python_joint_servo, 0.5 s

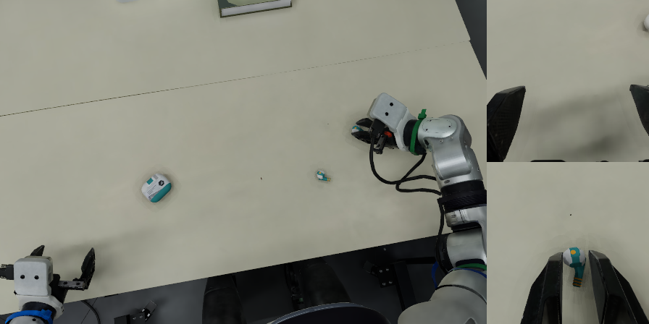R joints -32 -50 10 24 13 23 61, 346 -223 36, 45 54 -71, 76 -65 -1, 17. L joints 21 47 37 -6 -28 27 -46, 228 355 68, 80 -18 -58, -27 -96 -7, 81. Camera 132 39 763, 26 -3 -96, -21 -98 -2
right.servo_j([-0.563, -0.866, 0.170, 0.426, 0.226, 0.403, 1.071])
right.gripper.move(0.017)
left.servo_j([0.365, 0.820, 0.643, -0.105, -0.484, 0.470, -0.802])
left.gripper.move(0.081)

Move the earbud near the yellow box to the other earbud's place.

right.servo_j([-0.457, -0.881, 0.139, 0.152, 0.268, 0.568, 1.009])
right.gripper.move(0.000)
